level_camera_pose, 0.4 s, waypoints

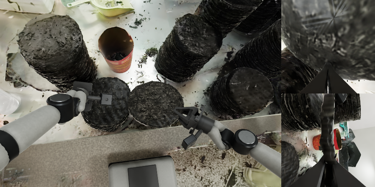R 159 618 140, -84 25 48, -7 -93 35, 7. L -173 686 209, 3 95 30, -10 31 -95, 0. Camera 858, 5 95 31, 100 -6 0
R540654285416525548493407535007 L457671302503595530490531405000

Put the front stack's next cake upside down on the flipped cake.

R550654281425528560527430567007 L457671302503595530490530405000
